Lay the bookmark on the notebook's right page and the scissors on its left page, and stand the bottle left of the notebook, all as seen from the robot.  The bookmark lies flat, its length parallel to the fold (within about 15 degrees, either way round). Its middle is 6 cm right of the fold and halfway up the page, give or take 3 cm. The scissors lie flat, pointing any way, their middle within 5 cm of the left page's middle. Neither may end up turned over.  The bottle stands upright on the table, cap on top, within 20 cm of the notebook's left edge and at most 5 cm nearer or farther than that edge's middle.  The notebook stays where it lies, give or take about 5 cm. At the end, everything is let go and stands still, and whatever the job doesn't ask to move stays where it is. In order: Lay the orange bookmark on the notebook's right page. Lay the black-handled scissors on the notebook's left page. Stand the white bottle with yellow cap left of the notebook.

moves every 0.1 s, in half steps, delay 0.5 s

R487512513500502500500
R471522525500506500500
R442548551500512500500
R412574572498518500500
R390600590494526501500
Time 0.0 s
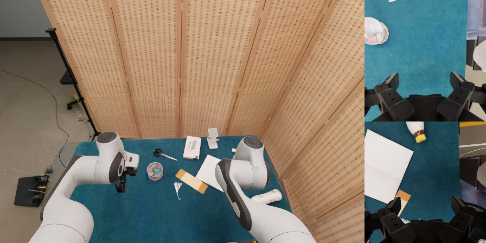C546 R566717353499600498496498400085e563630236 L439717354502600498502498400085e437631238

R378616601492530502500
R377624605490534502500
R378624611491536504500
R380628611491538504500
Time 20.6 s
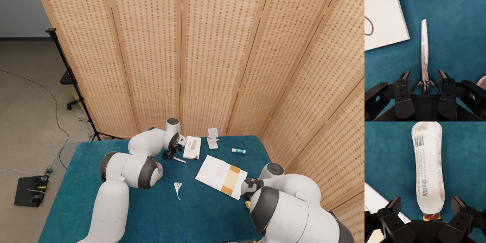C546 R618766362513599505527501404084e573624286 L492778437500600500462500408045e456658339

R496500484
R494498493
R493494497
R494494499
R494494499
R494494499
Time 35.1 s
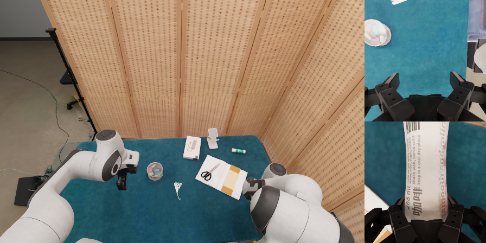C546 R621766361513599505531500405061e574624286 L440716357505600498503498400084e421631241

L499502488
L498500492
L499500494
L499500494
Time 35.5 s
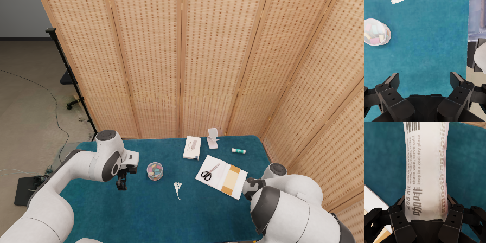C546 R621766360513599505531500405061e574624286 L439717356503600498502498400084e420632240

L499500494
L499500494
R482488510499502504490 L499500494
R466476520498502509490 L499500494
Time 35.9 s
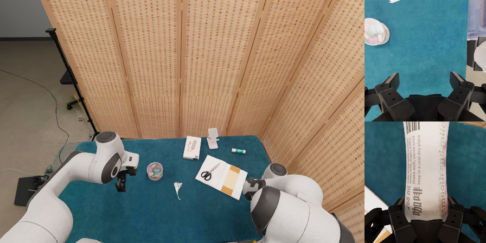C546 R621766360513599505531500405061e574624286 L439717355503600498502498400084e420632239

R430452543497504523490 L499500494
R399432567496504536490 L501500496
R375416587493502549490
R364410600493500555490
R362418603492500562490
R364428604491500566490
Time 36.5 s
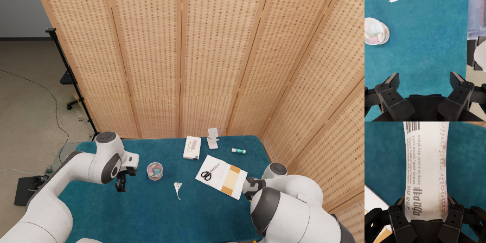C546 R620765360512599503529500404061e573624284 L439717355503600498501498400084e420632239

R364442604490502568490
R367456608490502568490
R367474614488502571490
R364484619488502571490
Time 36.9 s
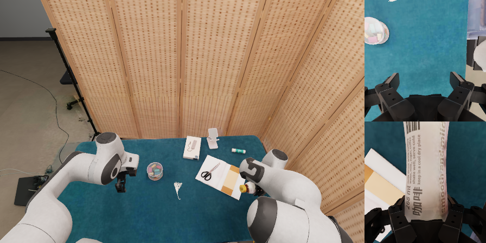C546 R602753369488599499525502403061e570623281 L439717354502600499502498400084e420633238

R362494621488502571490
R359498624488502573490
R357504624490502572490
R355506625490502572490
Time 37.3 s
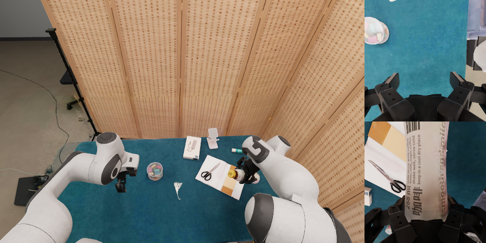C546 R579738380452587495519505402061e570624287 L439717354502600498502498400084e420633238

R355510625492504570490
R355508625492504570490
R364522619492506563490
R373534613493506559490
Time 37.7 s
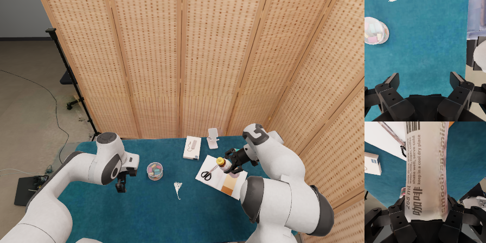C546 R558734393424565491515503401061e571630303 L439717354502600498502498400084e420633238

R399560596496506550490
R423580582496506544490
R452588565500506533490
R473588552502506524490
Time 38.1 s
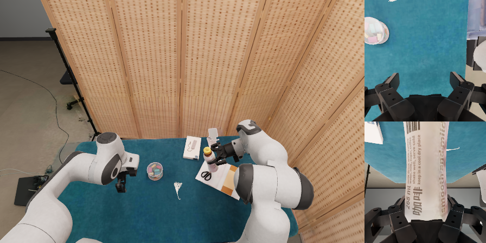C546 R536733406408538489512501401061e572639319 L439717354502600498502498400084e420633238

R485568543505506519490
R490550537506506515490
R490526535506506515490
R489512531505506513490
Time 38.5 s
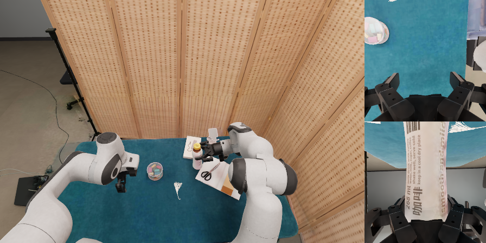C546 R522742414403521489511498401061e572650331 L439717354502600498502498400084e420633238

R487506530505506513490
R486506528505506513490
R486506526505506513490
R485508524505506513490
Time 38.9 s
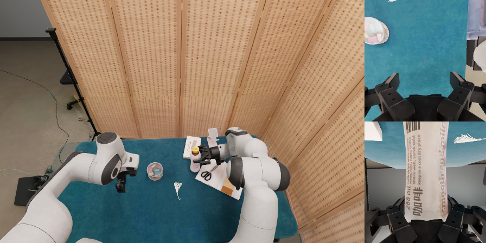C546 R522751416402519489511498401061e573657337 L439717354502600498502498400084e420633238

R485508524505506513490
R487508524505506513490
R487508524505506513524
R488510526505506513524
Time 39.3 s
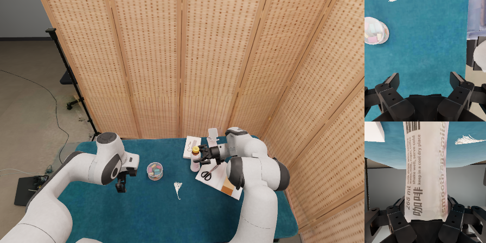C546 R522751416402519489511498401061e573657337 L439717354502600498502498400084e420633238

R487510524505506513524
R488510526505506513519
R500512525505506513506
R510512526503506512500
R536510529503506512500
R558508529502506510500
